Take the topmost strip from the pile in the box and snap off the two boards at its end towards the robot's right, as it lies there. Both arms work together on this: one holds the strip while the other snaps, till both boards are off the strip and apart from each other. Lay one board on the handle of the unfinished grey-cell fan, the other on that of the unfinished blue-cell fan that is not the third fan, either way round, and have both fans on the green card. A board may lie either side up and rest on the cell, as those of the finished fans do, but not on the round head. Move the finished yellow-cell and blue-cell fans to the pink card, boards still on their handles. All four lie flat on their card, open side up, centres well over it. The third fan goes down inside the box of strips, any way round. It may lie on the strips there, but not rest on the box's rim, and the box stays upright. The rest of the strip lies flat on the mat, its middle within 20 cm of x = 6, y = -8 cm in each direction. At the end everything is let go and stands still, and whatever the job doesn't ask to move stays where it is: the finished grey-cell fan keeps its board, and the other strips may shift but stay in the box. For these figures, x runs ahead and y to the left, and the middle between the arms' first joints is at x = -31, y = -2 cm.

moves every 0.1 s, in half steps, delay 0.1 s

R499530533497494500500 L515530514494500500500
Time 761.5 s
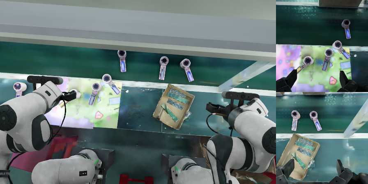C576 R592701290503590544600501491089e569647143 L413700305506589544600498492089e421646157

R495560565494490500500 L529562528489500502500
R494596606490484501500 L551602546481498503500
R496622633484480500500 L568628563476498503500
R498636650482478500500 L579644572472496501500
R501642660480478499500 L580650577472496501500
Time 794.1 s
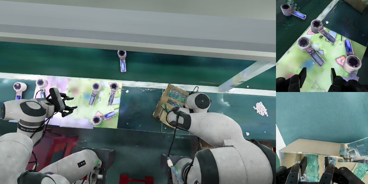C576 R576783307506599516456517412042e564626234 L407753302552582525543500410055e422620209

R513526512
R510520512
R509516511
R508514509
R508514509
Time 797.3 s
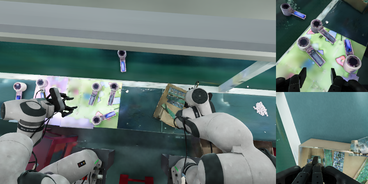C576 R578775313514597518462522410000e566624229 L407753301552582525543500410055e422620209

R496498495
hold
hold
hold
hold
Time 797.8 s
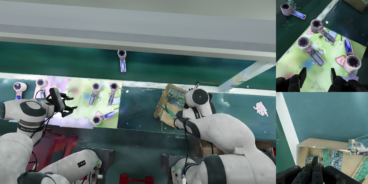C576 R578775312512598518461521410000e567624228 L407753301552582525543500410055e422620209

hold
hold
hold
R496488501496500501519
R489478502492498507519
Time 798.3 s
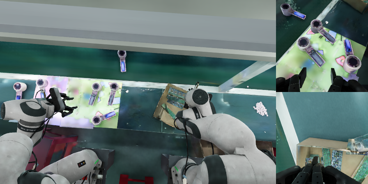C576 R577775312512598518461522410002e568623228 L407753301552582525543500410055e422620209

R477468504489496509533
R470462508486494512523
R461464510484494512529
R455470512482492513519
R452476512481492511526
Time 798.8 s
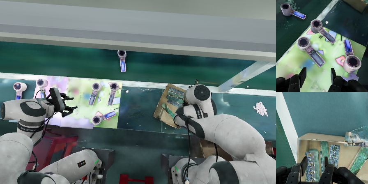C576 R573771313507599514461515409045e573622224 L407753301552582525543500410055e422620209

R451482514481492509516
R465488512485492505514
R479494510489494502505
R492498507492496499500
R498502504493496498500
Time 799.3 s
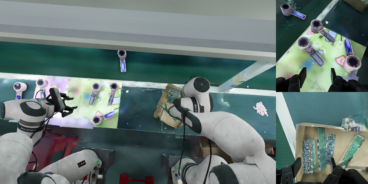C576 R567768314501600507463507408066e572622224 L407753301552582525543500410055e422620209

R501502504495496497500
R501502504495496497500
R500502506
R501502504
R503502503
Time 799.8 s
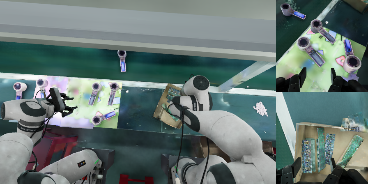C576 R566768314501600505464505407066e571622225 L407753301552582525543500410055e422620209

R504500502
hold
hold
hold
hold
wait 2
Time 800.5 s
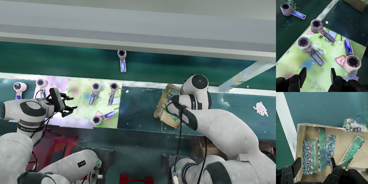C576 R567768315503600504464505407066e569623225 L407753301552582525543500410055e422620209

hold
R496498498
R496498498
R505502488502500493492
R514506477505500485492
R524512466507502478486
R524516458509502477492
R520520459511502480487
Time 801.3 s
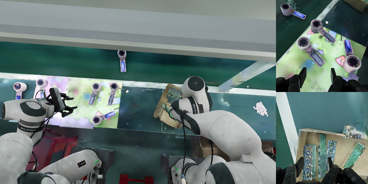C576 R570769313513599505467509406052e571622225 L407753301552582525543500410055e422620209

R515522463513502481494
R511526470511502485492
R506532476509502489500
R503536485508500493500
R502542493507500496500
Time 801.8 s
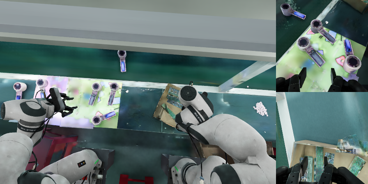C576 R575771307525596509468517407039e573622224 L407753301552582525543500410055e422620209

R503546497506500498500
R504548499
R504550502
R504550502
R501540502
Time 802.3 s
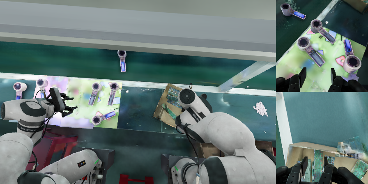C576 R577776307526596511468519407039e567623228 L407753301552582525543500410055e422620209

R500530500
R498520501
R497514503
R495512504
R495510504
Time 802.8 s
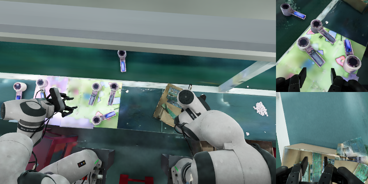C576 R577780307527596511468520407039e562625231 L407753301552582525543500410055e422620209

R496510501
R497510497
R499506496
R499504496
hold
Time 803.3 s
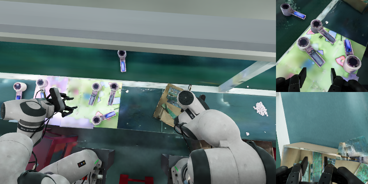C576 R577781307527596512469520407039e560626233 L407753301552582525543500410055e422620209

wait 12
R500504500
R503512500
R504518502
R508524503
R514530504
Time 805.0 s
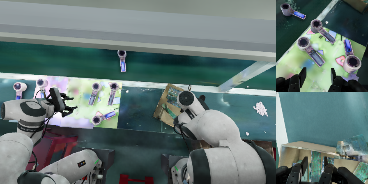C576 R576782307525596512468520407039e560626233 L407753301552582525543500410055e422620209

R517532507
R518534506
R518536508
R515528508
R514522509
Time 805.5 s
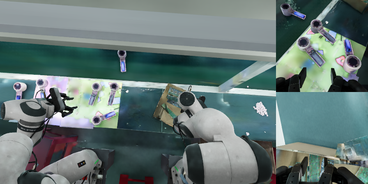C576 R577785307525596512467520408039e557628237 L407753301552582525543500410055e422620209

R511516506
R507512505
R506512500499498496489
R503512497499498496489
R503512495499498496482
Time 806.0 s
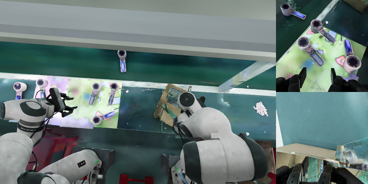C576 R578787306525596512468519407031e556629238 L407753301552582525543500410055e422620209

R502512493499498496491
R502512496500498494483
R503510497502500496490
R506510500502500496490
R508508501
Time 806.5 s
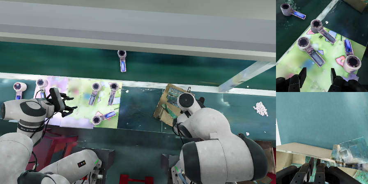C576 R577787305525596511468519407009e556629238 L407753301552582525543500410055e422620209

R510508502
R508508503
R507508502
R504506502
R503504503
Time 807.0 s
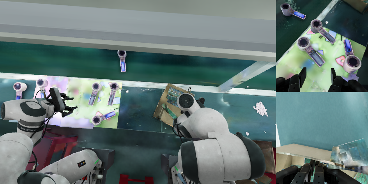C576 R577788305526596512468520407007e555629238 L407753301552582525543500410055e422620209

R502500506
R502498506
R501496507500500500493
R500496506500500500493
R500498503500500500495
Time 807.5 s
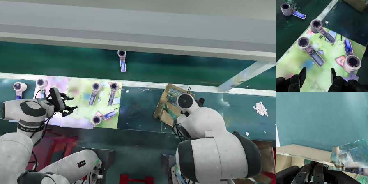C576 R578788305527596512468520407003e553630239 L407753301552582525543500410055e422620209

hold
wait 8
R497490497
R496482495
R492470497
R486460496
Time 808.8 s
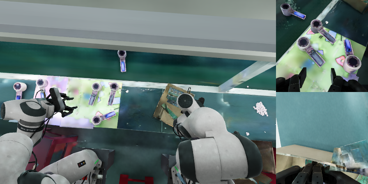C576 R578788305527595512469520407000e554630238 L407753301552582525543500410055e422620209

R479452494
R477448491
R474446488
R473446487
R471446485500500506500
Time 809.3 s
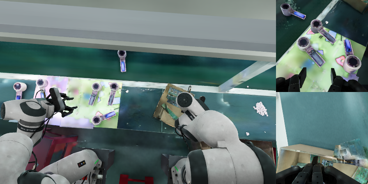C576 R578781305529595512469521407000e560626231 L407753301552582525543500410055e422620209

R468446485498500507500
R468446485499500508500
R467446486499500508500
R467446486499500508500
R466446485499500508500
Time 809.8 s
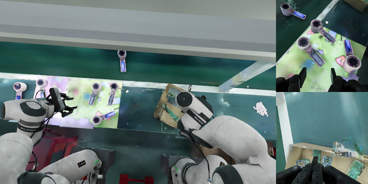C576 R576772304530595512469522407000e576622222 L407753301552582525543500410055e422620209

R470460487498500507500
R475476490498498507500
R482488489500498506500
R486496491
R488500489
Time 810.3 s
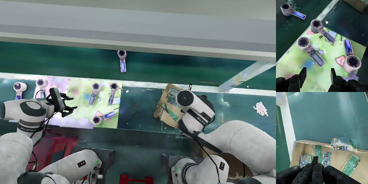C576 R573766304528595512468521408000e586622216 L407753301552582525543500410055e422620209

R487502488
R487502488
R490502488
R492502491
R496502495
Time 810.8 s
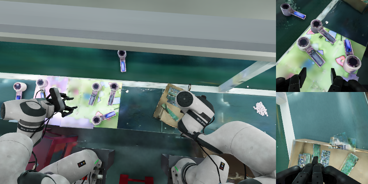C576 R572766303527595512469521407000e587622216 L407753301552582525543500410055e422620209

hold
hold
hold
hold
R505512506497500500538
R510524512496500501538
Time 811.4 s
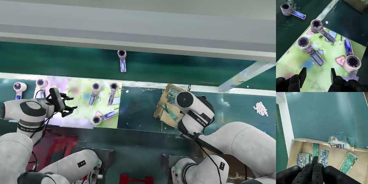C576 R571766303527596512468521407002e587622216 L407753301552582525543500410055e422620209

R514536519496500501534
R515544529496498501524
R517546535497496497514
R521546543499494493500
R525544544502494490500
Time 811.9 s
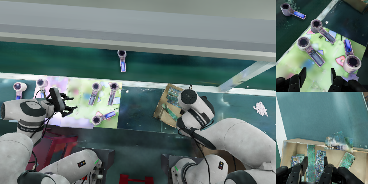C576 R572772302521598506465514407038e580622221 L407753301552582525543500410055e422620209

R527544543504494489500
R528542539504494489500
R526542536504494489500
R528540532505494490500
R526540530503494492500
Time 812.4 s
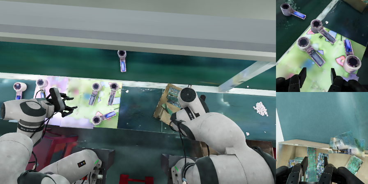C576 R574779304522597506465513407038e562624229 L407753301552582525543500410055e422620209

R524536527503494492500
R521534527505494493500
R518530527505494493500
R515528527503494495500
R514526525503496495500
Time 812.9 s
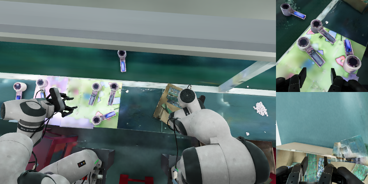C576 R576785305523597506466514407038e555628235 L407753301552582525543500410055e422620209

R514526525505496496500
R514528525505496496500
R514528525503494497500
R514524522502494496500
R511520519500494494500
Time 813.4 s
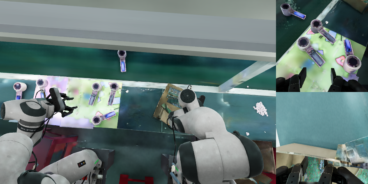C576 R577788306523597507466514407038e554630239 L407753301552582525543500410055e422620209

R509516519503496495500
R506510522503496495500
R503510519505496496500
R502508514503496497500
R501508507503496497490
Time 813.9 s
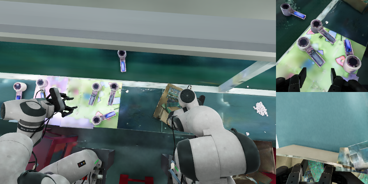C576 R578789306524597506467514407038e553631241 L407753301552582525543500410055e422620209

R500508503503496497490
R497508500503498497483
R496508495502498499490
R497506497502498499483
R499506498503498497491
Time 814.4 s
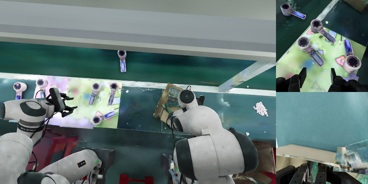C576 R578790306524597507467515407016e552631241 L407753301552582525543500410055e422620209

R500504500503498497493
R500504503
R500504503
R500504503
R500504503
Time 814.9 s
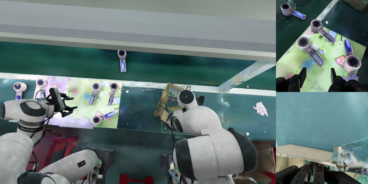C576 R578790306524597507468515406008e552631241 L407753301552582525543500410055e422620209

R501504502
R501504502
R501504502
R501504502500500500493
R501504502500500500493
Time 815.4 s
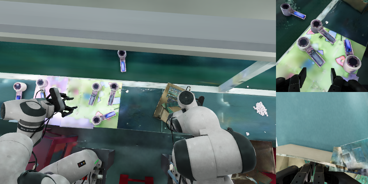C576 R578790306525597508469516406006e551632241 L407753301552582525543500410055e422620209

R500504503500500500495
R501502504
R501502504
R501502504
R501502504
R501502504
R501502504
R501502504
R501502504
R501502504
R501502504
R501502504
R501502504
R501502504
R501502504
R501502504
R501502504
R501502504
R498496504
R495492504
R491486505
R488480505
R484472503
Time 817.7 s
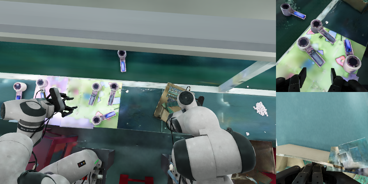C576 R578790306525597508469516406000e551632241 L407753301552582525543500410055e422620209

R482466500
R480460496496498501500
R479456491494496502500
R478452490493496504500
R477450488491494505500
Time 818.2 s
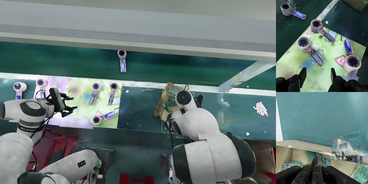C576 R575786307526596510471518406000e550630237 L407753301552582525543500410055e422620209

R472448490491492508514
R470446489491490511509
R465444493490486516521
R461442494490482519512
R458440497489478520530
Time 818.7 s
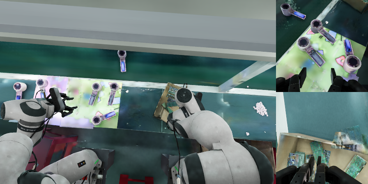C576 R570779308521597510477515404023e559625230 L407753301552582525543500410055e422620209

R456438498487474522519
R457438500486472523535
R457438500487472525526
R469452495487478519517
R481468490491486514507
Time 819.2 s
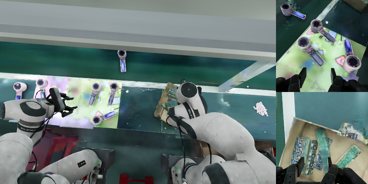C576 R564771311511599508489510401057e569623225 L407753301552582525543500410055e422620209

R490480485491492511500
R494488484492494507500
R496490483491496505500
R496492483493496504500
R497492487493498504500
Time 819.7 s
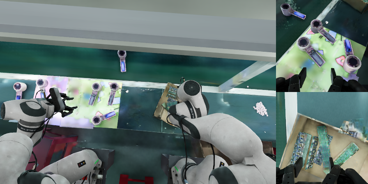C576 R562769310508599507492508401060e573622223 L407753301552582525543500410055e422620209

R496492493495498504500
R497494497
hold
hold
hold
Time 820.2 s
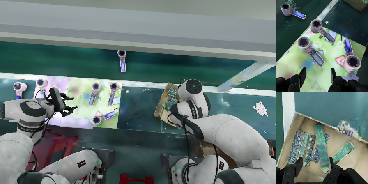C576 R562768309505600504493505400060e576622222 L407753301552582525543500410055e422620209

hold
R503502503
R504502502
R504502502
R504502502
R504502502
R504502502
R504502502
R503502503
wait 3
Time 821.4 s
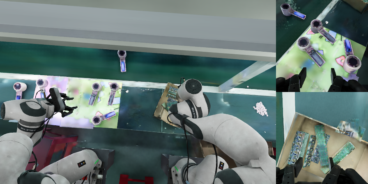C576 R562768309506600504494505400060e575622222 L407753301552582525543500410055e422620209

hold
hold
hold
R495510497501496502484
R490520495500492503484
R488528492500486503488
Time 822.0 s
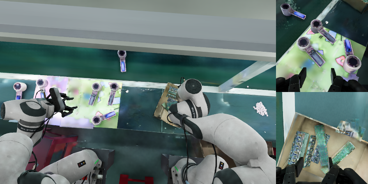C576 R562768309505600504493504400051e574622222 L407753301552582525543500410055e422620209

R491534492500482503500
R495538491501482502500
R498540491501482502500
R501540492503484500500
R501540492503484500500
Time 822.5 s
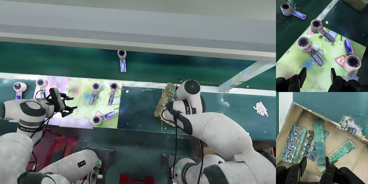C576 R559773308502600502501502400044e566623225 L407753301552582525543500410055e422620209

R501540492503488500500
R505540493502490499500
R512538495503492497500
R514536498503494497500
R514534501503494497500
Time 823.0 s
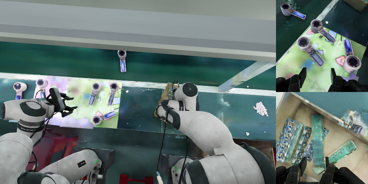C576 R557779306501600502507502400044e557625229 L407753301552582525543500410055e422620209

R514532504
R514530507
R514530509
R514522509
R514514509
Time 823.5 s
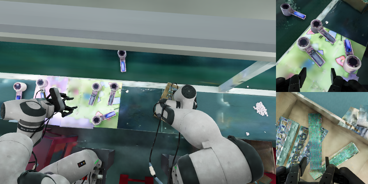C576 R557785305501600502508502400044e552628233 L407753301552582525543500410055e422620209

R514506509
R511502509
R511500509
R509500508
R507500505
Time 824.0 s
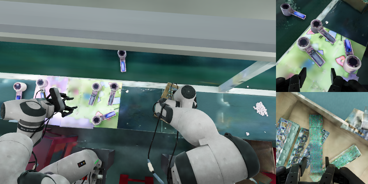C576 R558786306502600503509503400044e551629235 L407753301552582525543500410055e422620209

hold
hold
hold
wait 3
R499506498
R499512498
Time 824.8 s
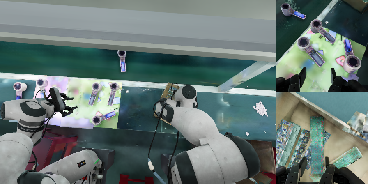C576 R558786307502600503509503400044e551629235 L407753301552582525543500410055e422620209

R502512499
R503514500
R504516502
R503514503
R501516504
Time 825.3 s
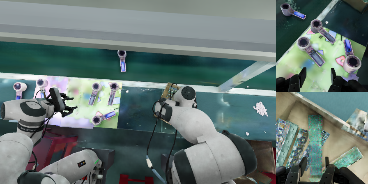C576 R558788306501600503509503400044e550630237 L407753301552582525543500410055e422620209

R501518504
R501514504
R502514506
R502512506
R502510506
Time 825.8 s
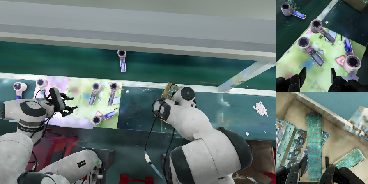C576 R558791306502600503509503400044e549631239 L407753301552582525543500410055e422620209

R502510506
R502508506
R501508504
R501506504
R500500500
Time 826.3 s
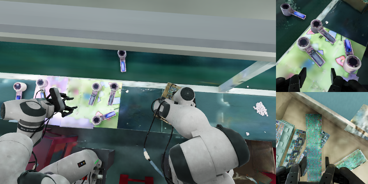C576 R558792306501600503509503400044e548632241 L407753301552582525543500410055e422620209

hold
R500498500
R499496498
R500494497
R500492497
R500490497
R500488494
R500490494
R500490494500500500490
R500490494500500500490
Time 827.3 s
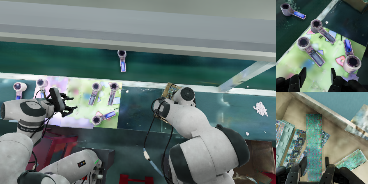C576 R558792306501600503509503400042e548632241 L407753301552582525543500410055e422620209

R499490493500500500493
R501492489
R499492490
R498492491
R496492493
